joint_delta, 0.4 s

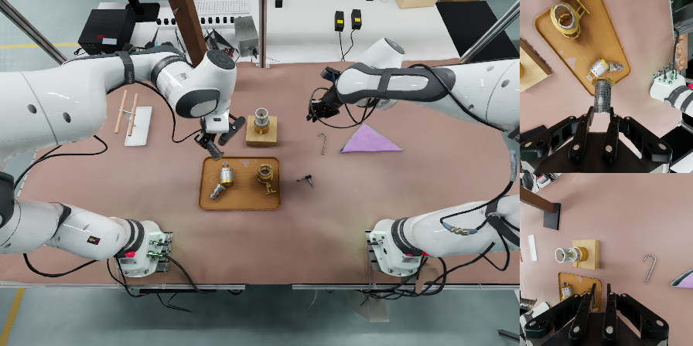R joints 16 -1 15 -133 34 140 6, 450 -191 224, 0 40 -92, 1 -92 -40, 23. L joints -19 -2 -30 -123 8 104 72, 326 221 255, -10 34 -94, -83 49 27, 35. Camera -53 17 935, 35 1 -94, -1 -100 -1

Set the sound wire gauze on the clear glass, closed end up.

R500500500500500500500499 L457618481628655475471465
